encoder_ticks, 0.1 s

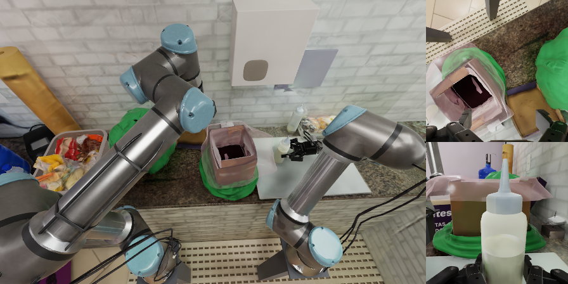R joints 46 -61 107 -69 -42 18, 483 -321 102, 8 96 -27, 100 -8 -1, 56. L joints 42 -104 84 -81 -83 -21, 397 115 479, 22 -6 -97, 44 90 5, 88. Camera -116 73 967, 62 -2 -78, -4 -100 -1
2567,1353,3264,1260,1565,2255,56,2525,861,3008,1127,1106,1811,88

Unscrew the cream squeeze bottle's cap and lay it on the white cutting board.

2567,1269,3217,1389,1565,2257,45,2452,1032,2799,1239,1058,1857,88
